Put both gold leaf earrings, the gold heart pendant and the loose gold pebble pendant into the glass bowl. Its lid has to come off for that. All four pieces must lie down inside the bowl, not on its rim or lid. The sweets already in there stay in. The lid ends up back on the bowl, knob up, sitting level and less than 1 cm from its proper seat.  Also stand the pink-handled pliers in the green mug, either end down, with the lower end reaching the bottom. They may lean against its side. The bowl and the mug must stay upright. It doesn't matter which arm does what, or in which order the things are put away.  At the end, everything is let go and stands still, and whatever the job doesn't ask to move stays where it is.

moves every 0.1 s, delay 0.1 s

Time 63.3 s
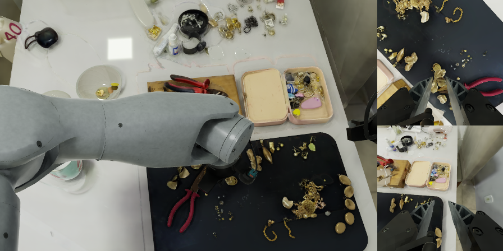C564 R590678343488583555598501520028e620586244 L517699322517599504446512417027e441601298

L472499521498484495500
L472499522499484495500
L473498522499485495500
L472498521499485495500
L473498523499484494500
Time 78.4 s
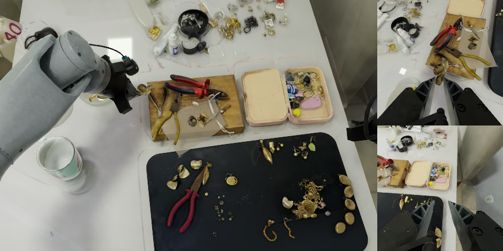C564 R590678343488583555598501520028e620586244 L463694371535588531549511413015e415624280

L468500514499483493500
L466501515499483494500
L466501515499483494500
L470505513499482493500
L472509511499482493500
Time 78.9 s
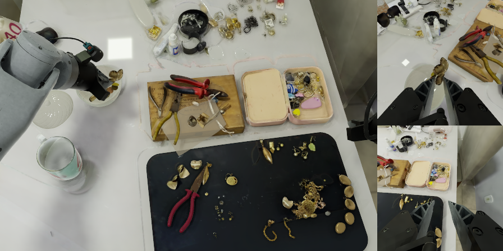C564 R590678343488583555598501520028e620586244 L447694379534584542574504432015e414626277

L480516507499489496500
L489519504499495498500
L494517502
L496515501
L499513500
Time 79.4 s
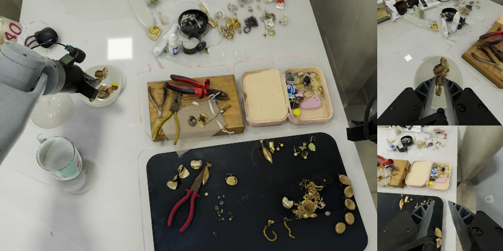C564 R590678343488583555598501520028e620586244 L440701382533583546581500441015e416628277

L502511499
L502509499
L501509499
L500509499
L500508499
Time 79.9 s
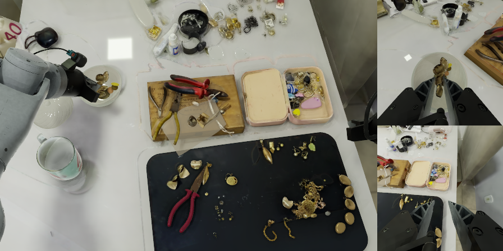C564 R590678343488583555598501520028e620586244 L440705382533583546581500441015e418629279

L501507499
L502504499500500500514
L502502499500500500511
L501501499499500500506
hold
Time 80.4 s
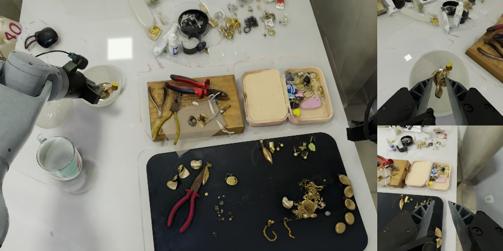C564 R590678343488583555598501520028e620586244 L440707382533583545581500441025e419629279

hold
L501502499
L501502499
hold
hold
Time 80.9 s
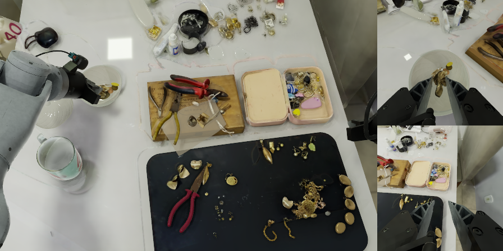C564 R590678343488583555598501520028e620586244 L440707382533583545581500441025e419629279

hold
R491502496500494498534 L499485499
R482504492499488495534 L498470499
R484504492499490496520 L497474501
R480503493499489496500 L489479498500496500514
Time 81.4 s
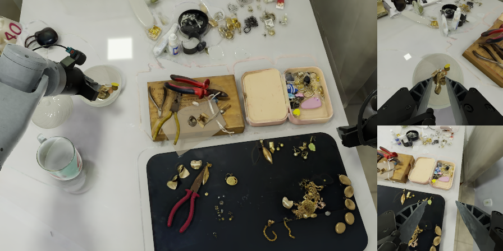C564 R585679341486583553595496531061e620586244 L440700381533583545581500441025e415628277

R476505490499485494500 L480480494498491501514
R470506488499483494500 L472485492498488501508
R471506487498483494500 L471492490497487501500
R470505488498483494500 L469497488496487502500
R471505489498483494500 L470496489497487501500
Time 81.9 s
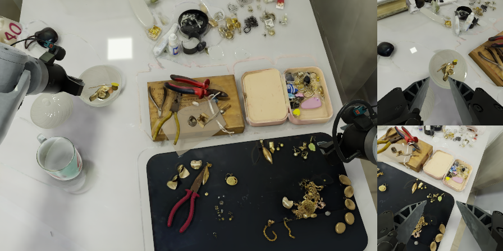C564 R573681335482587547580485558061e620590245 L428694376521587545591499459038e408628271

R469505489498483494500 L470497489497486501500
R470505489499483494500 L469497488497486501500
R469504490499483495500 L471498489497486501500e484491491
R470504489499483494500 L471500489496485502500e479479495
R469504490499483494500 L471508489496490504500
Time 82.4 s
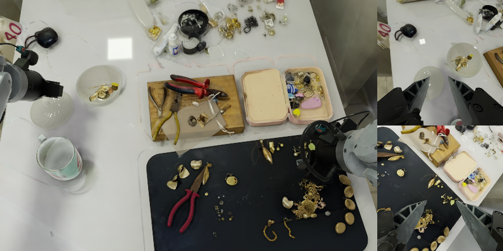C564 R560684328481590539555477580061e619598248 L414693370509590544599498485038e404628265

R468505489499483495500 L476514492498495503500
R468504490499483495500 L487512495499497501500
R469504489498482494500 L494506497
R468503490499482494500 L498500500e495491502
R468502491499483494500 Le494489502
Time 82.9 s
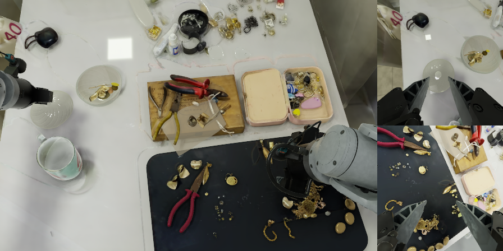C564 R547688321483594530524474594061e616609253 L409697368506590542599498489038e401625264

R468503490499483494500 L495499499
R468502491500482495500 L497499500
R469502490499482495500
R470503490499483494500
R469503491499482493500 Le495488502
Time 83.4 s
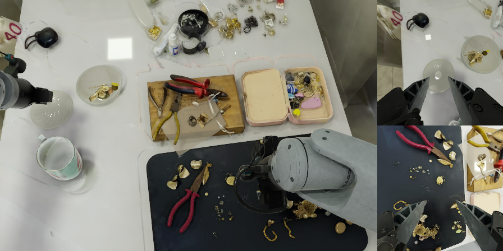C564 R534690315487596523490475596061e610615264 L408697368505591542599500489038e400623265

R469503490499482493500 Le494487503
R469502492500482494500 L495500499
R469503491499482494500
R470503490499482493500
R470503491499482493500
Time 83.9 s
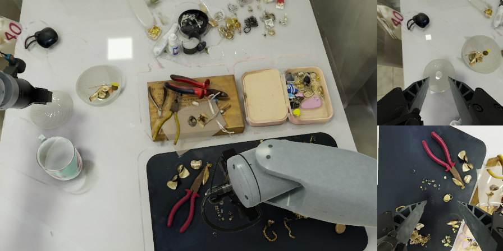C564 R520693308493598518458481589061e599618278 L408697368505591542599500489038e399620265

R470503491499482494500 Le496489503
R470503491500482494500 Le496488503
R471503490499482493500 L498499500
R470504489499481493500
R472503491500483494500
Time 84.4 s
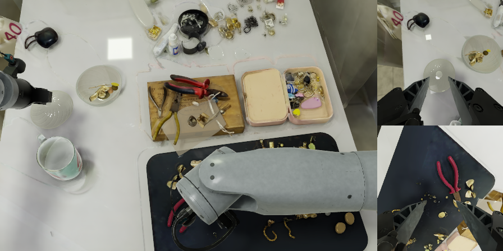C564 R507695302501599515430490571061e584618292 L408697368504591542599500489038e398618266

R477503492500486494500e466487525
R481502495500488495500e470484522
R489499500501493497500 Le497490503
R491500499500495498500 Le497489503
R492501497500494498500 L497499500
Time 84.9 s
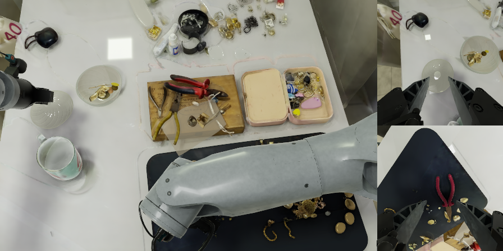C564 R499697299506599515418496558061e570614300 L408697368504591542599500489038e397616267

R491501497500494498500e483487510
R492501498500496498500e484485511
R494499502501496498500
R494500499500496499500
R495501498500496499500 Le498491503
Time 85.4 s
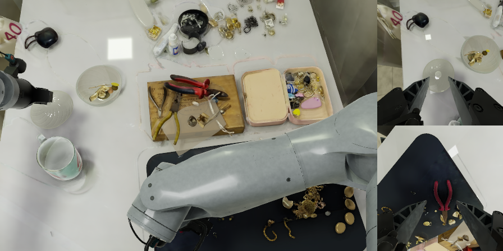C564 R496697297507599515414498551061e564611303 L408697368505591542599500489038e397615267

R495501498500497498500e487489506 Le498490503
R496501499500497498500e487487507 L497500500
R497499503
hold
hold
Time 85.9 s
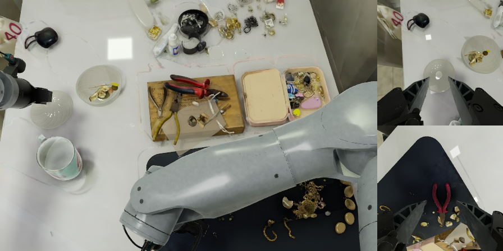C564 R494697297509598515412500548061e560608304 L408697368504591542599500489038e397613268

hold
hold
hold
hold
R502510502500498500500 L500511506
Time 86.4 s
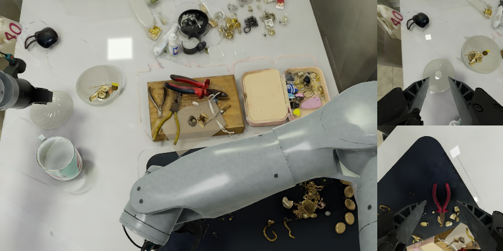C564 R494697297509598515412500547061e560609304 L408697368505591542599500489038e398613269

R504521505500496500500 L501522513
R506524503500497500500 L504527511
R505521502 L504525506
R503515500e498504499 L502516501
R502511499e497501500 L501506499
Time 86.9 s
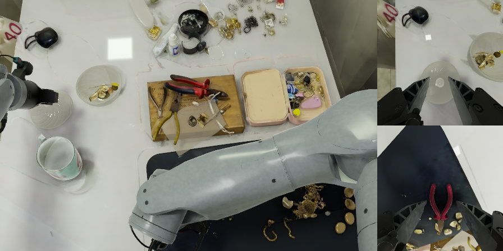C564 R496707299507598516410500544061e560612303 L408707372505591542599500490038e403616274

R500506500 L502501500
R500503500 L502501500
R500502499500500500460 L502501499
R500501498499500500460 L501501499
R500501499499500500460
